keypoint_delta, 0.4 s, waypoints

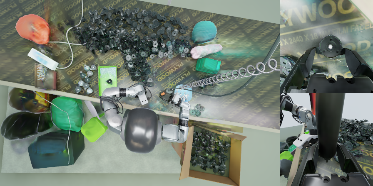R 147 685 39, -88 4 47, 47 10 88, 35. L 9 817 36, 6 98 -18, -92 -1 -38, 60. Camera 851, 0 100 6, 100 0 0

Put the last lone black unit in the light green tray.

R501501500515502529483495469 L488498494579501516469499524
